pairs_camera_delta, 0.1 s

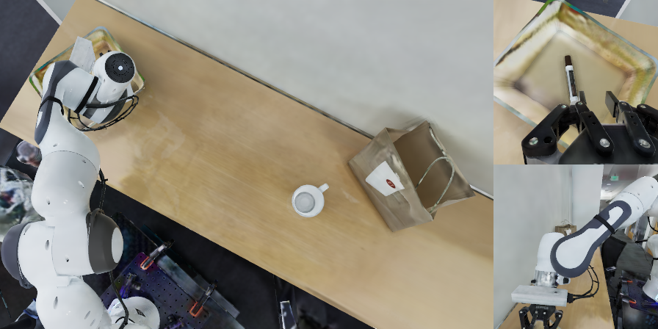R -441 -266 1340, -44 -12 89, 34 -94 4, 37. Camera 1408, -1 -14 -99

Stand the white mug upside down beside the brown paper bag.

position x=+71 y=+68 z=-41 rotation rx=+4.1 ry=-0.6 rz=+12.7 grip=-1
